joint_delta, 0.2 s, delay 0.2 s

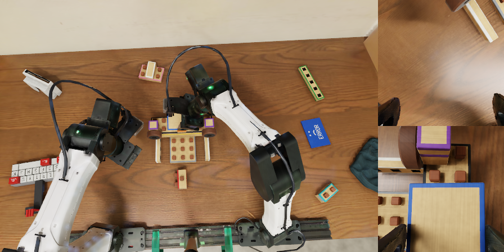R joints 27 117 94 -51 -28 -60, 372 20 122, 1 53 -85, 100 0 2, 64. L joints -14 78 70 -69 0 24, 261 194 182, 20 -4 -98, -58 -81 -9, 81. Camera 48 -5 911, 35 0 -94, -4 -100 -1

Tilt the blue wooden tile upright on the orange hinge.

R551346257768627505460 L500500500500500500501
